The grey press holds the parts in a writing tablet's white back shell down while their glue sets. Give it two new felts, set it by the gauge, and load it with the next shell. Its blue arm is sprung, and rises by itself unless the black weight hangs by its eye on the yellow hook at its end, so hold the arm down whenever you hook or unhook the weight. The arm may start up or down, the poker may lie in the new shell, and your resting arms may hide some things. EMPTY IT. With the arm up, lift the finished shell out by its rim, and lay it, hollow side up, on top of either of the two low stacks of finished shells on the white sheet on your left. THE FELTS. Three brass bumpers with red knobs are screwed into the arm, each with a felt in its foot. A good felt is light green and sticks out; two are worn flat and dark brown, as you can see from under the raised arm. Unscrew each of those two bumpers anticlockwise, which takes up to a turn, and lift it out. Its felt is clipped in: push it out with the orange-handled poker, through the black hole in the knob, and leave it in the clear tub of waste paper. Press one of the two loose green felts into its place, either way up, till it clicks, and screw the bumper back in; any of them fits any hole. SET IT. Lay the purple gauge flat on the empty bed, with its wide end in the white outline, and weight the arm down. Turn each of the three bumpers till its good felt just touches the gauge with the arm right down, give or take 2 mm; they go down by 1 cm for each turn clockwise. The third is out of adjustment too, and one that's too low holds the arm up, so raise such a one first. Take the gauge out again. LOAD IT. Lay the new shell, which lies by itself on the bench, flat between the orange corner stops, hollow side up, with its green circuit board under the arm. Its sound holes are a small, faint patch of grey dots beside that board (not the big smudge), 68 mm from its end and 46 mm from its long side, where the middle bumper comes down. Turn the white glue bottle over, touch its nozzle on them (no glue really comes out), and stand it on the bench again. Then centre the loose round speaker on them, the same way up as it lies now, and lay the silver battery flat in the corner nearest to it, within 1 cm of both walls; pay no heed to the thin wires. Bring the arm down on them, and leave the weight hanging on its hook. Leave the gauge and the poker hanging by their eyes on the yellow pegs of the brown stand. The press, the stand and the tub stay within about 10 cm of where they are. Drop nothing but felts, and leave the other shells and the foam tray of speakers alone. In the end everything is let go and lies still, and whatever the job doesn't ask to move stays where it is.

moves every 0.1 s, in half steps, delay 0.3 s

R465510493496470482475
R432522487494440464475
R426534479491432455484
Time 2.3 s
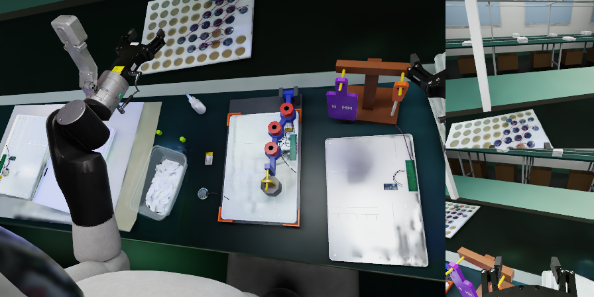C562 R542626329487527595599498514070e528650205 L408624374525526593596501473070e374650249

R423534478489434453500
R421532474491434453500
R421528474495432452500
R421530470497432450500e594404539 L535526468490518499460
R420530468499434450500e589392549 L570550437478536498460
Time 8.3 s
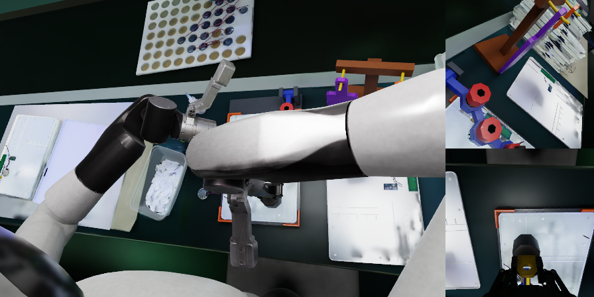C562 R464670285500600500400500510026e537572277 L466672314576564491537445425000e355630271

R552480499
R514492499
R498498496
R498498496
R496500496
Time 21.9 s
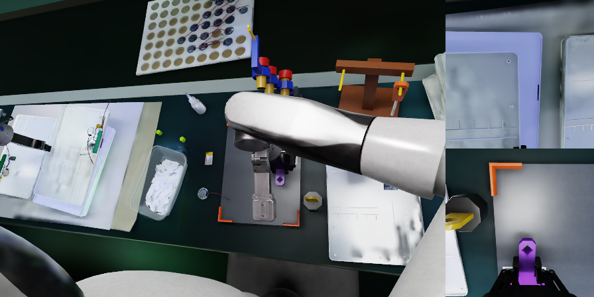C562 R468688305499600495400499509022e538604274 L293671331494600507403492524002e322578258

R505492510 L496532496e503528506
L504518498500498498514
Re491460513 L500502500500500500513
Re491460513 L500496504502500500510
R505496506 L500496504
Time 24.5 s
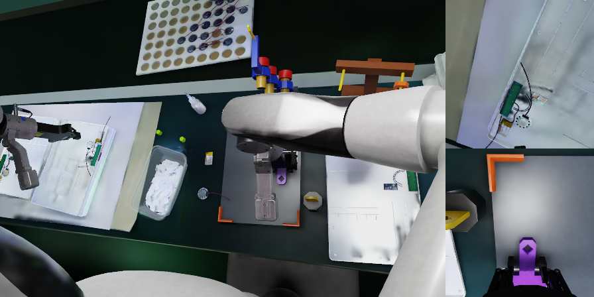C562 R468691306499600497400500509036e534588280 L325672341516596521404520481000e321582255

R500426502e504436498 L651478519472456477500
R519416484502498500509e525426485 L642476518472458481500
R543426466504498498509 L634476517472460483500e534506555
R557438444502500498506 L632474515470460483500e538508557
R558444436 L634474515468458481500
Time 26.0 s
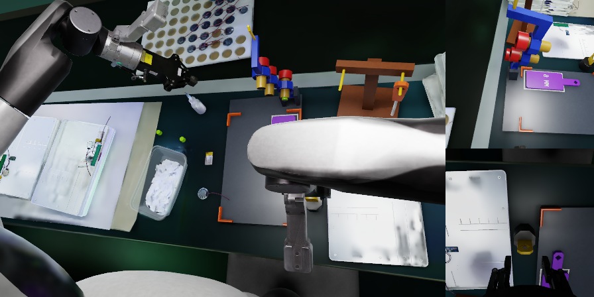C562 R485670285500600500400500509044e553568264 L433650354561579492506485401000e354585292

L632472515460458484500
L632472513458458484500
L579486506477478490500
L526500497494496497500
L498504504
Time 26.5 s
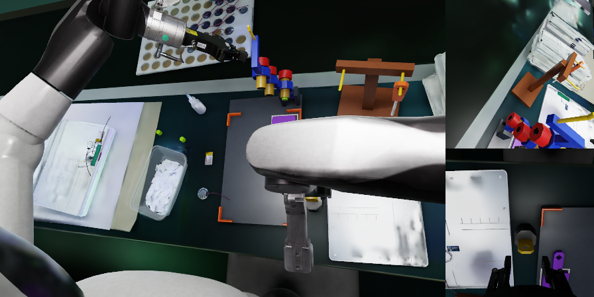C562 R485670285500600500400500509044e552567264 L466642358575566493538449423000e370591299

L498504502
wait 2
R500534500
R500568498
R503562494
R501540494
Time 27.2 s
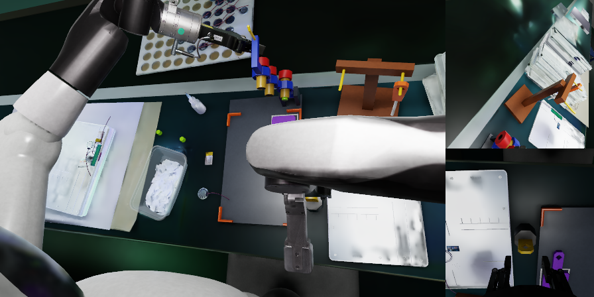C562 R485671285500600501400500509044e552567264 L470642358576564492538446425000e375593299

R500518500500500500460e504522502
R502508500500500500460e506516497
R502502502500500500469
R500502502500500500476
R500502500500500500476
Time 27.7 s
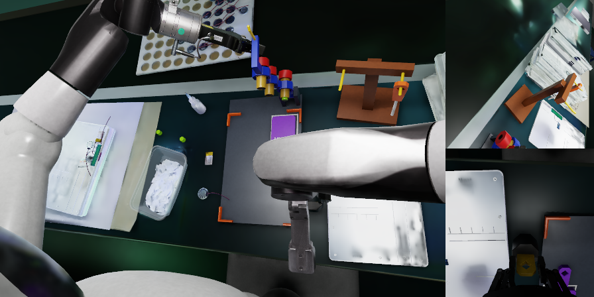C562 R485681284500600500400500509029e550572268 L470642358576564492538446425000e374593299

R502502500500500500476
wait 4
R500482500 L497504470
R500462500 L494508442
R499446512496500498490 L489514411
R500444524494500499490 L489520391
R497428555504500500490 L490538382
R495412573510498501490 L491552386e438526460
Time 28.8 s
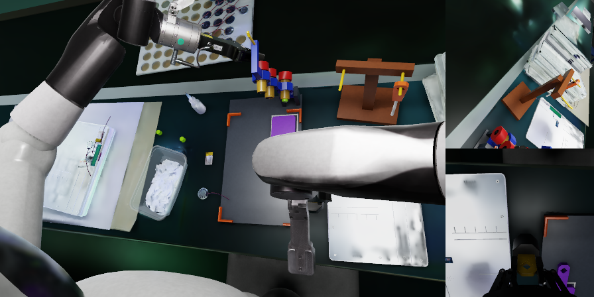C562 R485675283501600497400501509026e551570266 L469643349576565494539447425000e366598296

R495442555510498503490 L490568399e448520463
R498478524e489468495 L489582407
R500496502e486470499 L492592420
R502494504 L491596433
R500496502 L493576454
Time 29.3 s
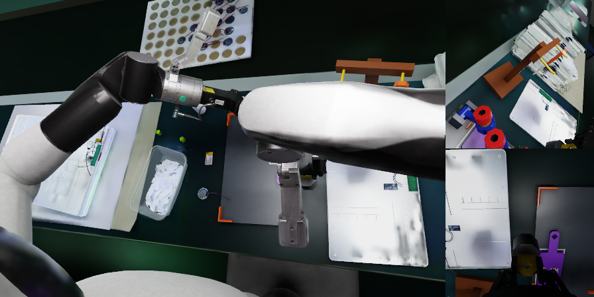C562 R485662293500600500400500509026e551564264 L467654327577564494539447425000e352605287

L495558468
L496530484
Re492486501 L497514490
Re492486501 L500504496
L500502496
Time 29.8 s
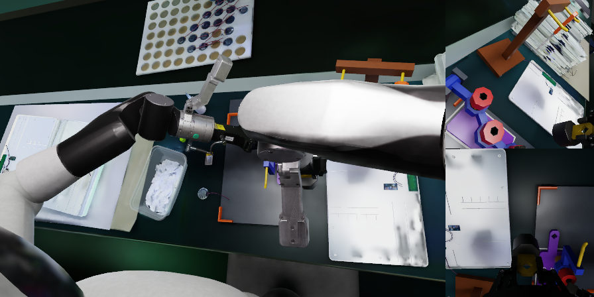C562 R485662294500600500400500509026e550561264 L466671316577564493538446425000e349612282

L500502496
L500502498
hold
hold
hold
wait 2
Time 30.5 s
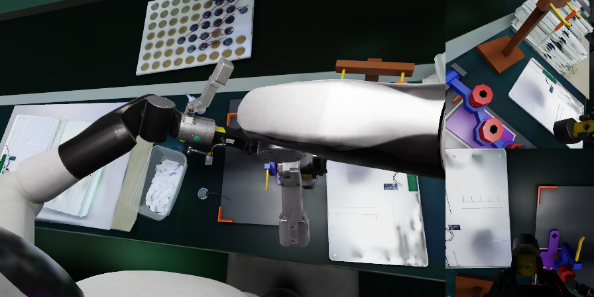C562 R485662294500600500400500509026e548559265 L466672315576564493538446425000e349612282

R469510471
R438522442
R419530438
R419530452
R426526481
R436524502
R466514523
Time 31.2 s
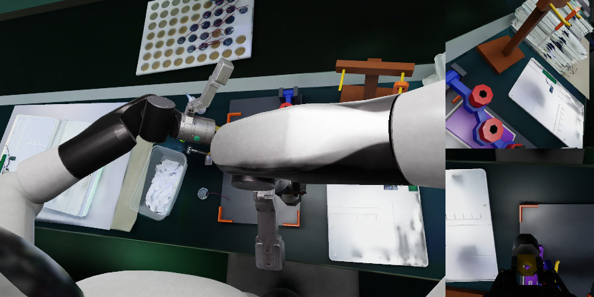C562 R473666285500600501400500510026e541560271 L466672315576564493538446425000e349612282

R489506527
R501502530
R503502528
R505504528
R505506528
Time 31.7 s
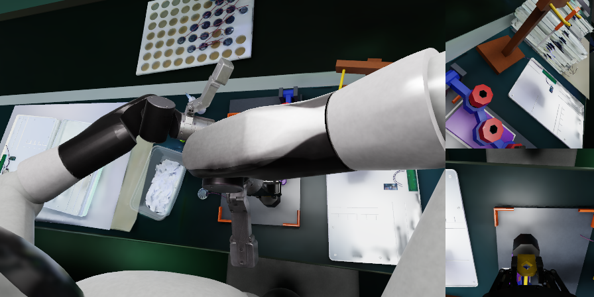C562 R463669288500600500400499508026e531563278 L466672315576564493538446425000e349612282

R502510522e490498505
R502512516e488498505
R503506510500502498520
R501502506500502500520
R500502504500502500516
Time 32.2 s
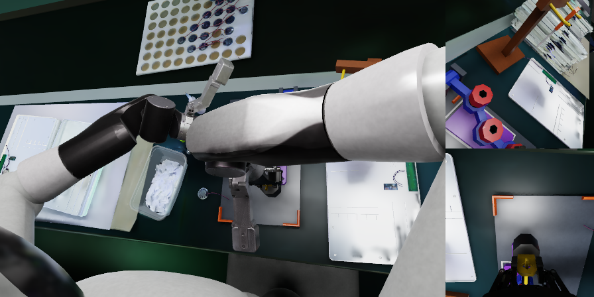C562 R463671293500600500400500508026e530563279 L466672315576564493538446425000e349612282

hold
hold
hold
hold
hold
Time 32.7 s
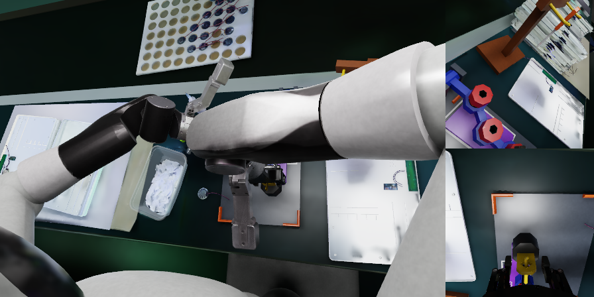C562 R463671293500600500400500509044e529563279 L466672315576564493538446425000e348612282

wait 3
L486482501
L472464503
R500478500 L455452511506500499540
R500456500 L443454514512502501540
R504454524502496500500 L413466517522508504531
R511466545500494500500 L389474519533512507511
R521486584500494502500 L377480518535510509500
R529504614502490502500 L377480516535510509500
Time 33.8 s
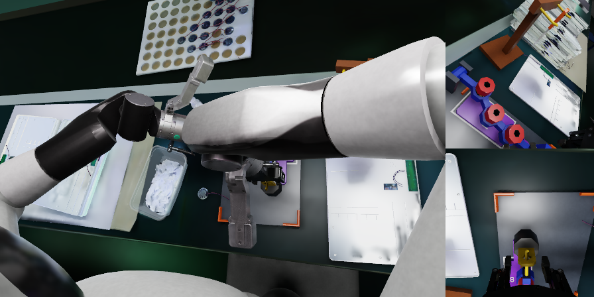C562 R464667294500600499400500509044e530561278 L455665315575566493536451421034e341606277

R535516625502490500500 L377480516535510509500e442458421
R534516621500490500500 L377478516535512511500e450460419
R534516621500490500500 L379478514533512511500
R534518621500492500500 L379478514533510511500
R517512571 L429486509521506506500
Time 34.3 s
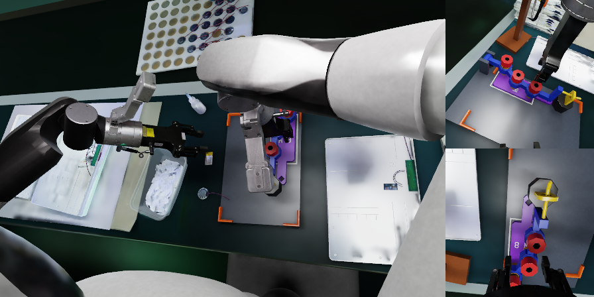C562 R470665319500600500400500500044e529564279 L424661319569572507528481406040e325594261

R504506520e496520504 L478492504
R496502498e504510500 L502494502
L502494502
L502494502
L502494502
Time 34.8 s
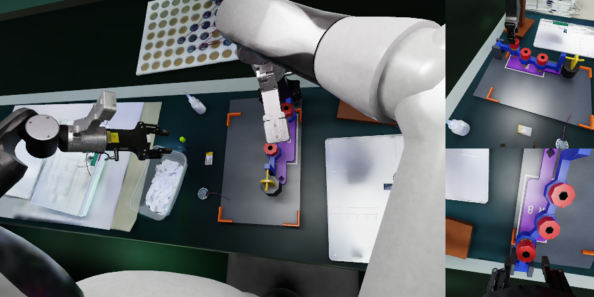C562 R475668337500600500400500495044e523571283 L406659320565574515523500403040e319587249

L500494502
L500496502
hold
hold
hold
R500510500500486500500
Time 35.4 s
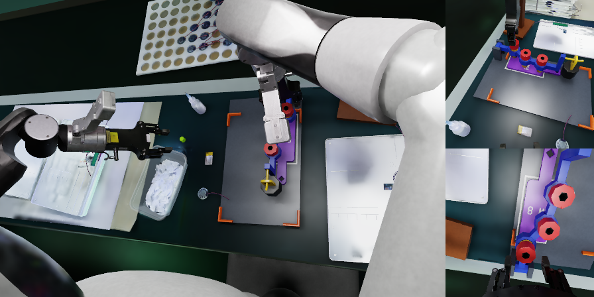C562 R475668337500600500400500495044e523572283 L406658320565574515522500403040e319587249

R500520500502474500500
R500536496500484500500
R497546494
R500530496498500500460
R498512496498500500460
R500502500500500500470
R500500500500502500472
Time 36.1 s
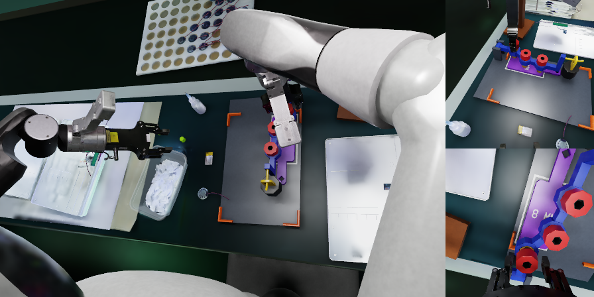C562 R476674337500600500401500483037e523575284 L406658321565574515522500403040e319587249

R500500500500502500472
R500502500500500500472
R500502500500528500490
R500500500500558500490
R500500500502568500490
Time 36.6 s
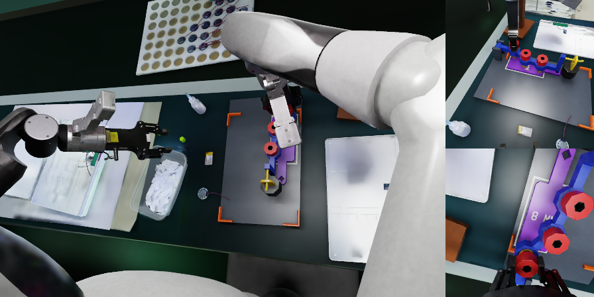C562 R475675337500600500401500483030e523576284 L406658321566574515522500403040e319587249

R500500500502572500490
R500500500500578500490
R500502500500582500490
R500502500500584500490
R500500502500586500490
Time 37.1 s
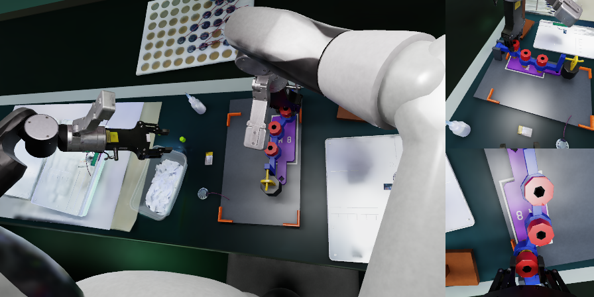C562 R475675337500600500408500539030e524576284 L406658321566574515522500403040e319587249

R500502500500582500490
R502502500500580502490
R502502500500576502490
R500502500500570500490
R500502500500566500490
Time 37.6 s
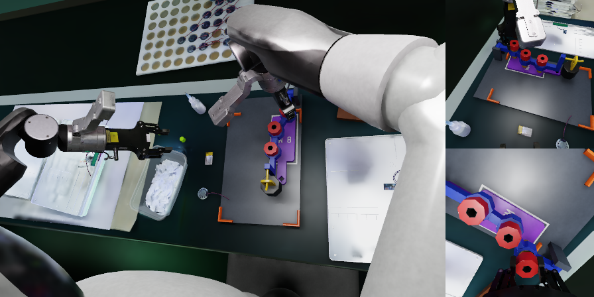C562 R475675337500600500463500593030e525578284 L406658321566574515522500403040e319587249

R500502500500562502490
R502502500498534502490
R502500500498508500490
R500500500500502500514
R500500500500502500512
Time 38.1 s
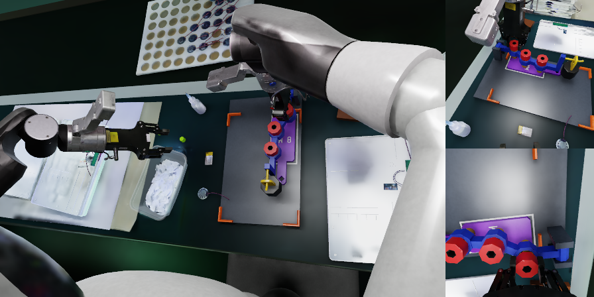C562 R475676337500600500524500597030e527583283 L406658321566574515522500403040e319587249

R500500500500500500509
hold
hold
hold
hold
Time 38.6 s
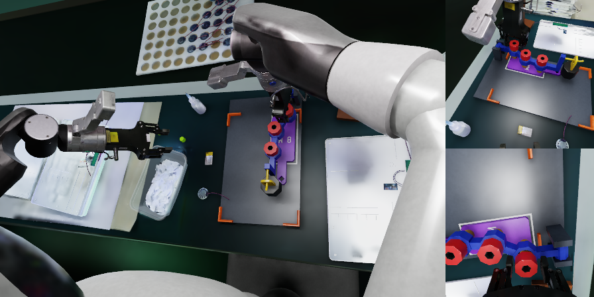C562 R476675337500600500525500597040e527583283 L406658321566574515522500403040e319587249

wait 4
R500482498
R500462498
R491456487500512500500
R479460472500522500500
R472474465500526502500
R472488465500528502500
R485492475502530498500
R490494481502532496500e474438501
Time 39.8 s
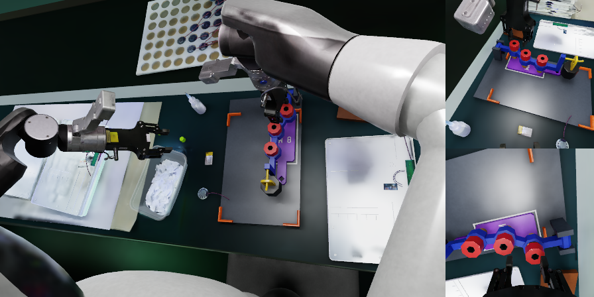C562 R471668331498600499537502593040e528578282 L406658321566574515522500403040e319587249

R495502486502540496500e480464500
R497508492502546496500
R499508494502530496500
R502504496500510498500e492490501
hold
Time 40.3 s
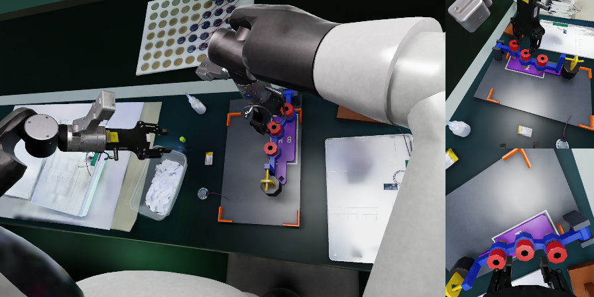C562 R468667327499600500561501579040e525570282 L406658321566574515522500403040e319587249

hold
hold
hold
R498512500
R498526500500502500500
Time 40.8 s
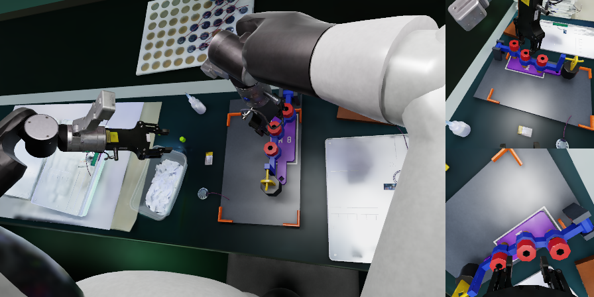C562 R468668326500600500568501573040e523569283 L406658321566574515522500403040e319587249

R502540500e479498506
R502546500e473496507
R504524502502500498461
R502508502502500498461
R502502500500500500472
R502502500498500500472
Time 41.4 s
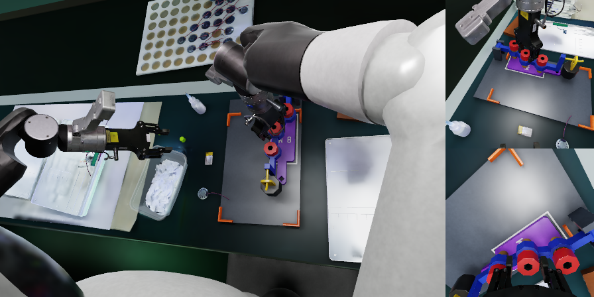C562 R468676326499600500568500573035e520569284 L406658321566574515522500403040e319587249

R502502500500502500472
R500500498500480500490
R500500498500458500490
R500500498498454500490
R500500498498452500490e480474500
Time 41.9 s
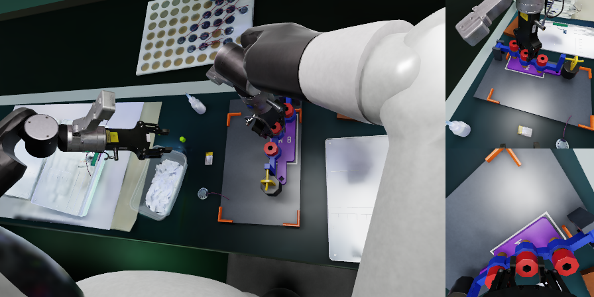C562 R468676327500600501566500575030e520569284 L406658321566574515522500403040e319587249

R500500500500446498490e478472498
R500500500502442498490
R500500500500436500490
R502500500500432500490e502498500
R500500500502426500490e512510501
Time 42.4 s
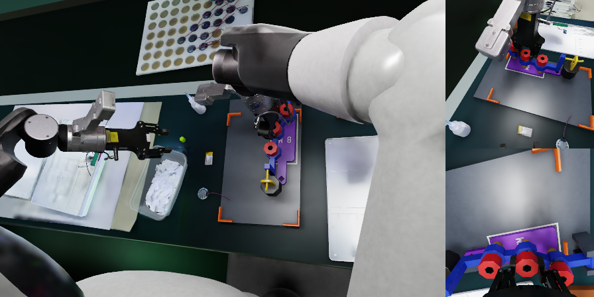C562 R468676327500600500520500598030e517565284 L406658321566574515522500403040e319587249

R500500498500422502490
R500500500500412500490
R500500500500406498490e512516501
R500500500500406498490e524528502
R498500500498408502490
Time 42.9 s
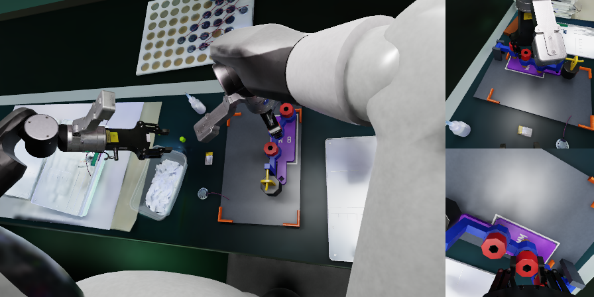C562 R468675327500600500448499585030e517564283 L406658321566574515522500403040e319587249

R500500498498412500490
R500500498500416500490e514520501
R500500500500424500490e518526502
R500500498498432502490
R500500500498438500490
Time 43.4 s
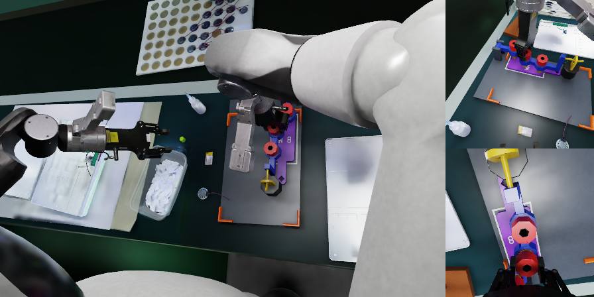C562 R468675327501600501402501522030e518566283 L406658321566574515522500403040e319587249

R500500500498442500490
R500500500500446500490e514524501
R500500500500450502490e516526500
R500502498498452502490
R500500498498454500490
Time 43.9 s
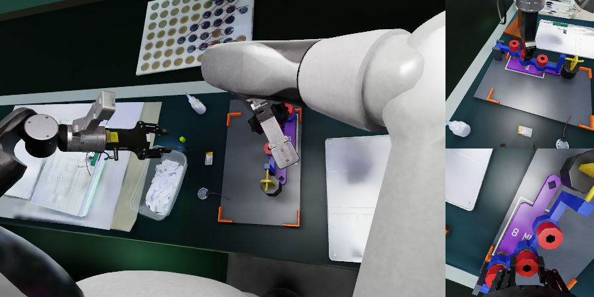C562 R468675327501600501408501460030e521570284 L406658321566574515522500403040e319587249

R498500500498456500490
R500500500498456502490e504508500
R498502498498456502490e494480501
R500500500500452500490
R498500500502448500490
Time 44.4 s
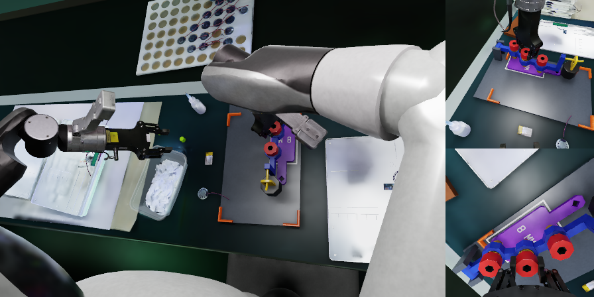C562 R468675327500600500436500423030e524576284 L406658321566574515522500403040e319587249

R498500498502446500490
R498500500500468500490e476464498
R500500500500492500490e486482499
R500500500500500500514
R498500500500500500512
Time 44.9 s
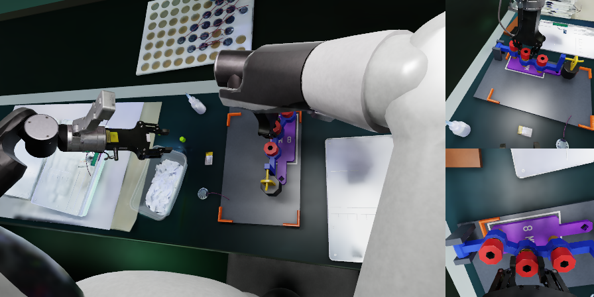C562 R468674327500600500474500403030e521569284 L406658321566574515522500403040e319587249

R498500500500500500510
hold
hold
hold
hold
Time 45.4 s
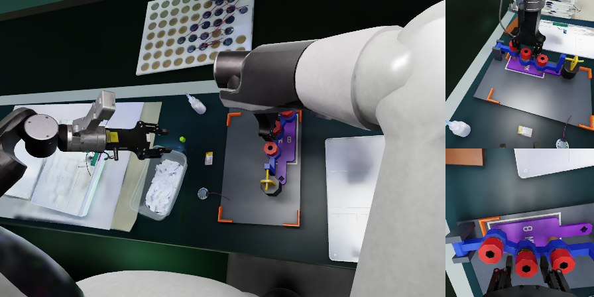C562 R468675326500600500476500403040e519567284 L406658321566574515522500403040e319587249

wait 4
R500500500500522500500
R500502500500544500500
R500504498498550500500
R500506496498550502500e508516501
R500506496498550502500e498494500
R508500503502548498500
R502498504502548498500
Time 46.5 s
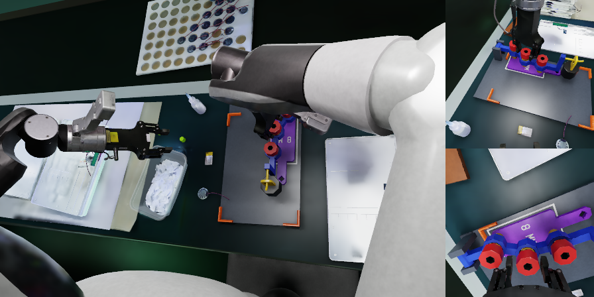C562 R467674327500600500448500415040e522572284 L406658321566574515522500403040e319587249

R504500502500550498500
R504500502500552498500
R506498503502556498500
R504498504502562498500
R504500500500566498500
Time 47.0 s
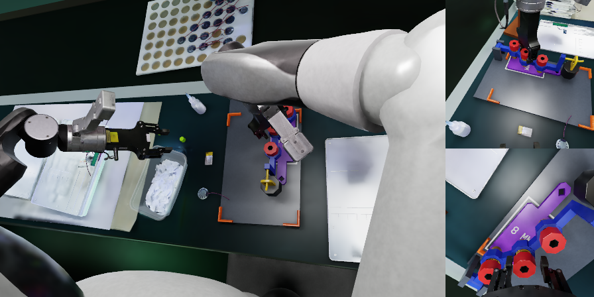C562 R467675326499600499411499453040e520569284 L406658321566574515522500403040e319587249

R504500498500572498500e520520500
R504500498500578498500e530530499
R497506490496546502460
R499504492498510502460
R500502496500500502472
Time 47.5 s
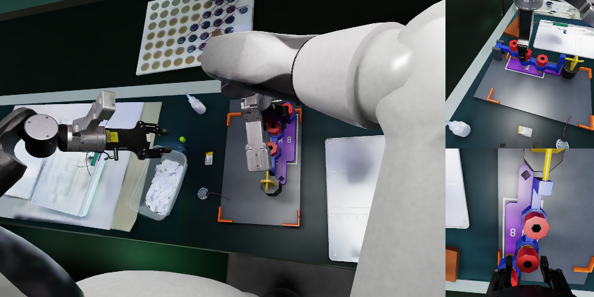C562 R468674328501600502401501511040e519567284 L406658321566574515522500403040e319587249

R500502496500500500472
R500502496498498500472
R500502496498468500490
R500502496500438500490
R500500496500434498490
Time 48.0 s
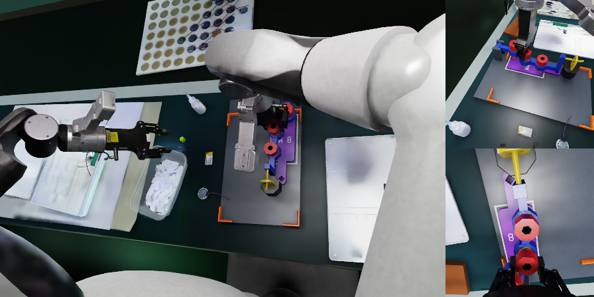C562 R468674327500600501403500524030e521569283 L406658321566574515522500403040e319587249

R500500496498438498490
R500502498498442500490e510522501
R502502498498448500490e516528500
R502502496498452500490
R502502498500454500490
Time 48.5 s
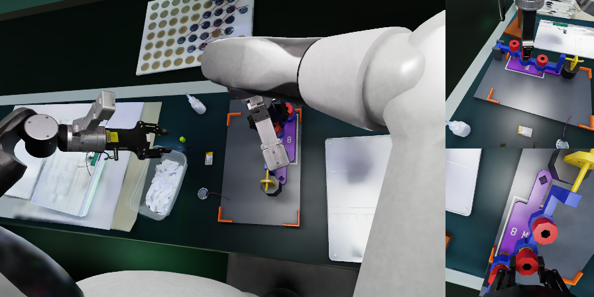C562 R467674327500600501404501471030e521570284 L406658321566574515522500403040e319587249

R502502498498476500490
hold
R502502498500500500514
R502502498500500500512
R502502498500500500509
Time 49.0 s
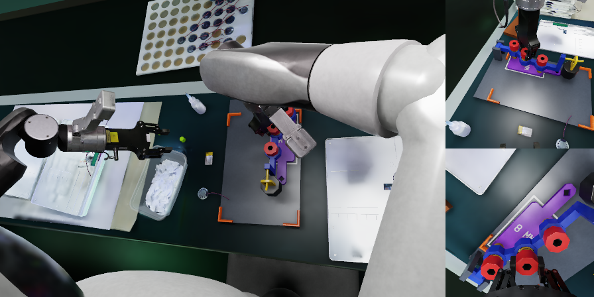C562 R467674327500600501420500440030e524575284 L406658321566574515522500403040e319587249

hold
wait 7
R500482500
R500462500
R500456496500514500500
R497460492500528500500e485436491
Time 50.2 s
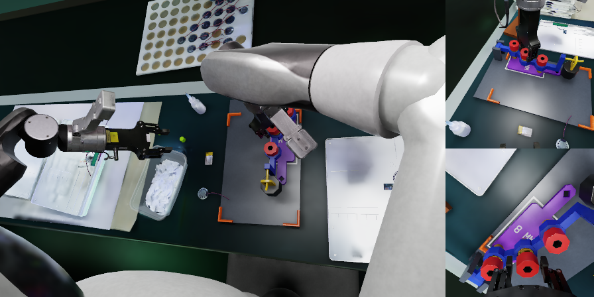C562 R468674326500600500420500440040e524574283 L406658321566574515522500403040e319587249

R496470484502556498500e481428488
R498474476502580498500
R499480472500590498500
R497482474500594498500
R498486478500594498500e519498492
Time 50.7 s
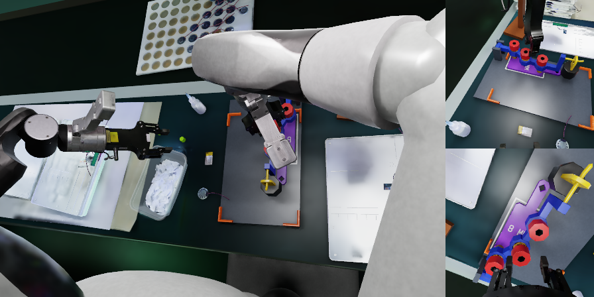C562 R466666323499600500404499470040e522563282 L406658321566574515522500403040e319587249

R498490480500594500500e526508495
R494498479500594502500
R494500482500594500500
R493504489500594502500
R495510490500594502500
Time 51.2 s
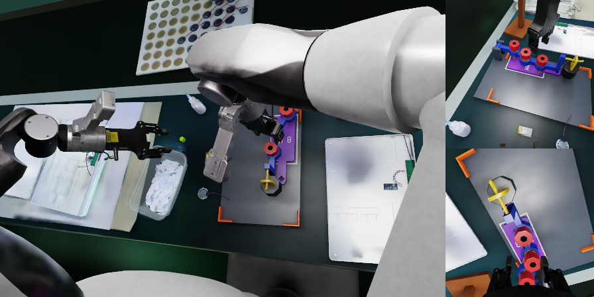C562 R466663317500600500418500557040e525559279 L406658321566574515522500403040e319587249

R497514492498594502500e527560507
R495518492498592502500e531582509
R493520493498578504500
R495516494498566502500
R496510498498536502500e488484503
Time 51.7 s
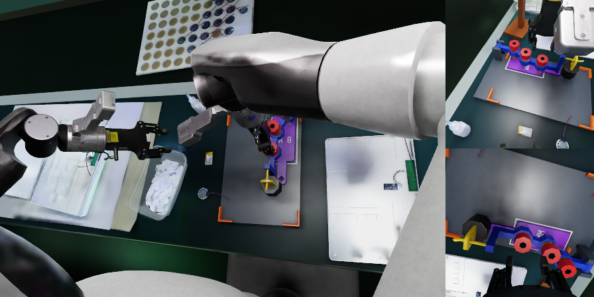C562 R466664315501600501494499600040e529566280 L406658321566574515522500403040e319587249

R505500508502516498500e488478501
R503496508
R498496504
R498498504
R498498504
